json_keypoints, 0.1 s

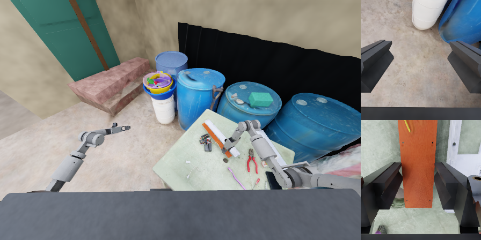R 519 -376 33, 2 -2 -100, 45 -89 3, 38. L 670 450 162, 68 -16 -72, 0 -98 21, 63. Base. Camera 107 0 937, 64 0 -77, -1 -100 -1
{"right": {"points": [516.7, -372.5, 153.1, 505.5, -349.7, 32.3, 531.5, -401.3, 34.0]}, "left": {"points": [588.2, 468.6, 248.6, 669.5, 409.5, 171.2, 669.6, 490.4, 153.8]}, "base": [0.0, 0.0, 0.000]}

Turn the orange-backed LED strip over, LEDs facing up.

{"right": {"points": [518.8, -378.9, 164.8, 513.5, -367.6, 42.6, 536.9, -414.5, 48.6]}, "left": {"points": [578.9, 456.9, 254.8, 653.9, 386.2, 180.9, 654.6, 463.3, 153.3]}}
